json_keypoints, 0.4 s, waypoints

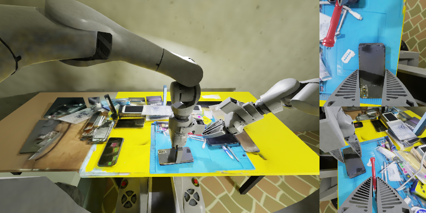R 173 -215 95, 19 57 -80, 94 -33 -1, 9. L 113 -67 33, 0 1 -100, -100 -8 0, 70. Base. Camera -232 24 575, 79 -3 -61, -3 -100 1
{"right": {"points": [150.4, -283.4, 190.5, 159.6, -209.9, 95.0, 186.7, -219.4, 94.6]}, "left": {"points": [112.9, -67.7, 153.3, 68.6, -70.4, 33.1, 158.0, -63.2, 33.5]}, "base": [0.0, 0.0, 0.000]}

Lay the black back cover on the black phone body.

{"right": {"points": [163.8, -289.3, 201.1, 170.0, -216.8, 105.0, 192.2, -222.3, 105.0]}, "left": {"points": [112.6, -67.2, 147.5, 70.6, -69.5, 27.5, 154.8, -62.6, 27.6]}}
